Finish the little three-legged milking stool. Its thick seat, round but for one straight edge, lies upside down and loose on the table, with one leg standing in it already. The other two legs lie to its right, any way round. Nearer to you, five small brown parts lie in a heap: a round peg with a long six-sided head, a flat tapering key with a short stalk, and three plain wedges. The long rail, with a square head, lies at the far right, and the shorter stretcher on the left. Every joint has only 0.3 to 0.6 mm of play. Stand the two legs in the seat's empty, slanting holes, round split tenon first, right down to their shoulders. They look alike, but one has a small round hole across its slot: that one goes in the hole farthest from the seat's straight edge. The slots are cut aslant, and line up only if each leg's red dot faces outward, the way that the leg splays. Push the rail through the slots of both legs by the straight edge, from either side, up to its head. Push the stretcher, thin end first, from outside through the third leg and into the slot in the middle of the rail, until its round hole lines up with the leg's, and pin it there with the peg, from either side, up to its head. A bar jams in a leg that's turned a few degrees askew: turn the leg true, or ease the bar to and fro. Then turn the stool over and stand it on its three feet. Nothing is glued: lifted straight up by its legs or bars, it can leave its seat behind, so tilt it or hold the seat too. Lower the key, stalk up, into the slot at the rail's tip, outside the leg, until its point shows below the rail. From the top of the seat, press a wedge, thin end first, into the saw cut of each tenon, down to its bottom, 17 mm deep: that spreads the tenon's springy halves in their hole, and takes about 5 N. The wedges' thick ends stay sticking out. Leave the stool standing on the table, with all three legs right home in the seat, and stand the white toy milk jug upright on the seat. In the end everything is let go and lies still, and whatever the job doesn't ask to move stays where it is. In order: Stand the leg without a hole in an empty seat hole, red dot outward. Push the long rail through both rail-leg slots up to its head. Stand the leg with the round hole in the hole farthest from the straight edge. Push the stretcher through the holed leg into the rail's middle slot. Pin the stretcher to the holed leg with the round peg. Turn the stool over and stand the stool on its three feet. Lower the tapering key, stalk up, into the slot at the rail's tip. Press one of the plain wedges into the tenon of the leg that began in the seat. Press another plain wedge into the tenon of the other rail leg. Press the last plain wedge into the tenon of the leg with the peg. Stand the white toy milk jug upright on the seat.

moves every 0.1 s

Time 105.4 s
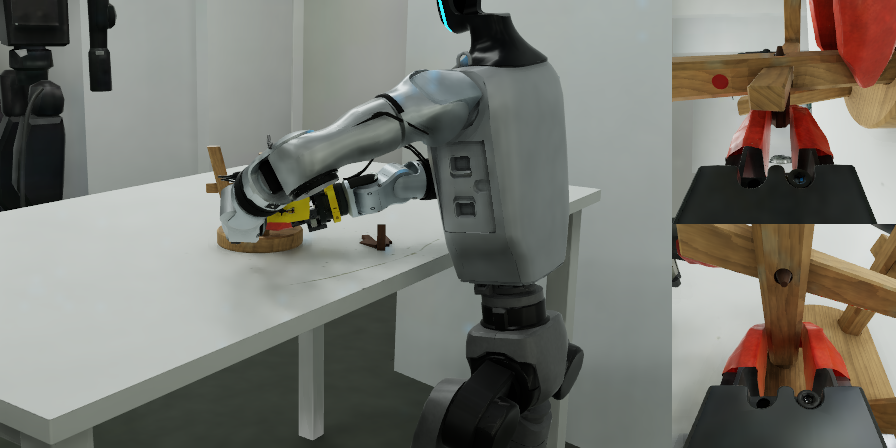C513 R468577584403523490484478596020e552560607 L464563583494498600499600502011e487540506

L505500501
L505500501
L505500501
L505500501
L505500501
L505500501
L505500501500500500490
L506500501
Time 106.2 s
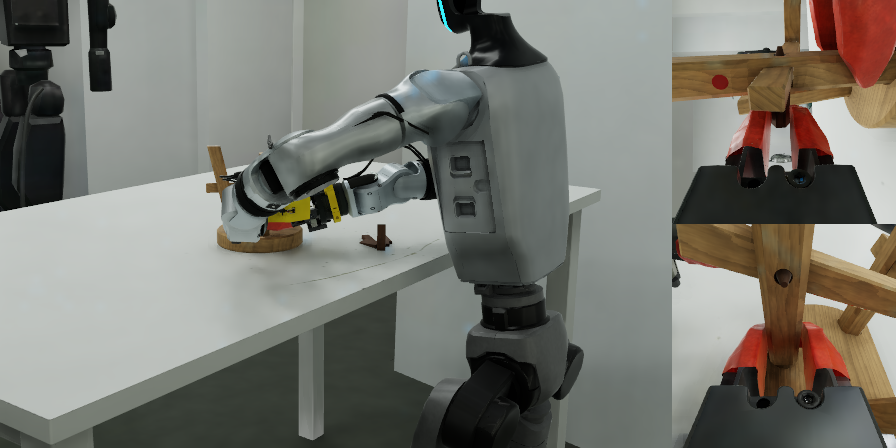C513 R468577584403523489484478596020e552560607 L465563582493498600498600502011e487540506

L505500501
L505500502
L505501502
L505501502
L505501502
L505501501
L505501502
L505500501
L505500501500500500490
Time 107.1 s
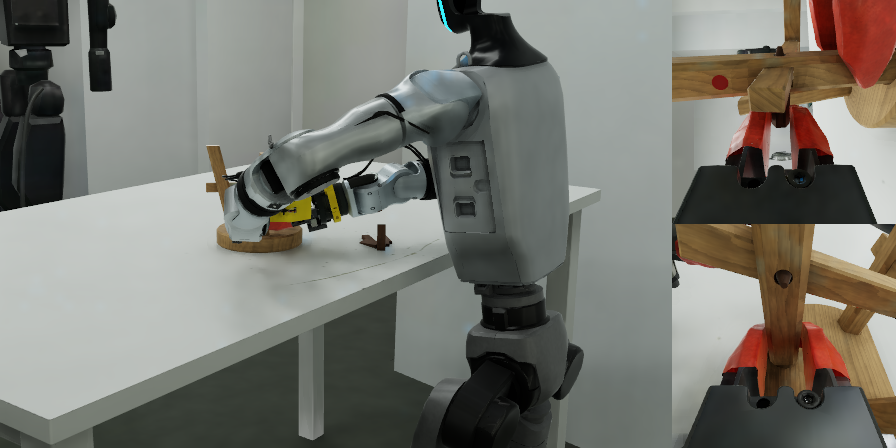C513 R468577584403523489484478596020e552560607 L465563582492498600498600502011e488540505

L505500501
L505500501
R500501502 L505501501
L505501501
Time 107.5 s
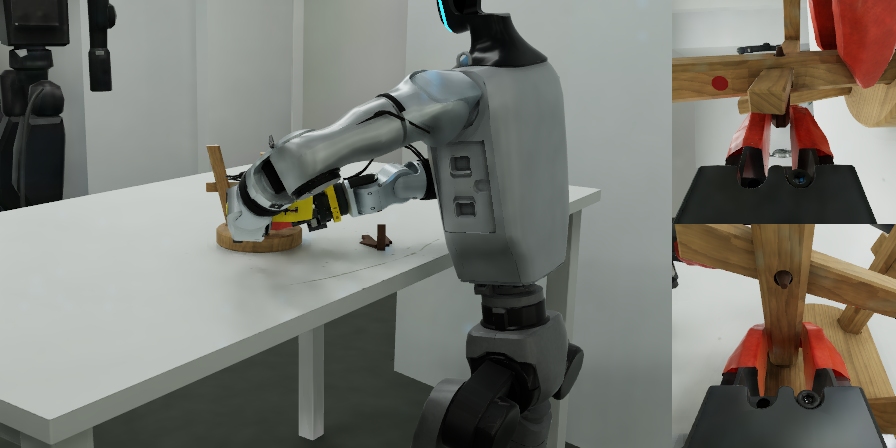C513 R468577584403523489484478596020e552560607 L465563582490498600497600502011e488540505

R500501502 L505501501
R500501502 L505501501
L505501501
R500501502 L505500501
R500501502 L508501502500503498490
R500501502 L511502503500504498490
R500501502 L513502504500505498490
L516503504500506497490
L518503505500506496490
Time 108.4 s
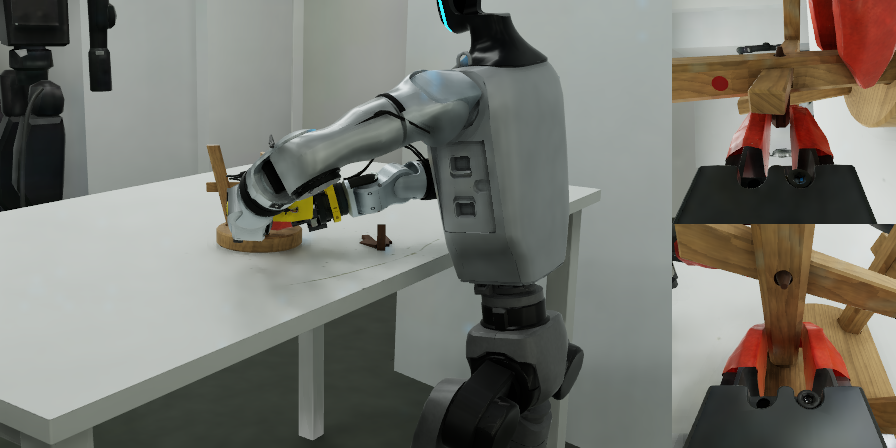C513 R468577584403523489484478596020e552560607 L465563583490498599497600502011e488540505

L520504505501507496490
L519504505501507496490
L519504505501507496490
L518504505500507496490
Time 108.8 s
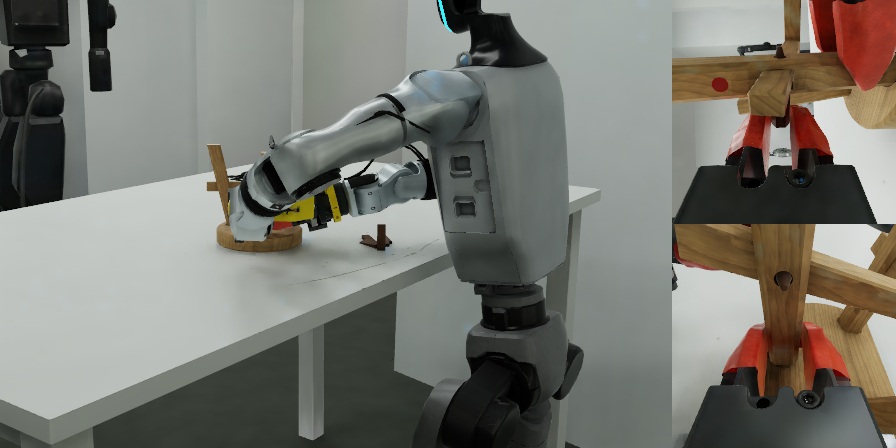C513 R468577585403523490485478596020e552560607 L465563583490498599497600502011e488540505

L518504504500507497490
L517504504500507497490
L517504504500507497490
L517504504500507497490
L517504504500507497490
L509502502500503498490
L502500500500500500490
L501500500
hold
